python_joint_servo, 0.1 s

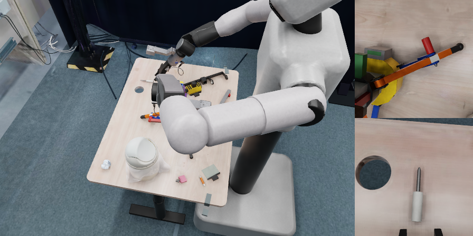R joints 32 46 -61 -62 71 23 -9, 529 -341 43, 56 6 -82, 8 -100 -1, 28. L joints -98 31 127 -100 9 -14 -41, 375 51 211, 6 -25 -97, -10 96 -25, 22. Camera 214 696 1121, 11 -59 -80, -98 -19 0
right.servo_j([0.556, 0.795, -1.067, -1.078, 1.233, 0.394, -0.153])
right.gripper.move(0.028)
left.servo_j([-1.714, 0.539, 2.214, -1.744, 0.158, -0.250, -0.718])
left.gripper.move(0.022)

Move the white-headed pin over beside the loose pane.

right.servo_j([0.618, 0.719, -1.072, -0.983, 1.241, 0.482, -0.165])
right.gripper.move(0.029)
left.gripper.move(0.011)
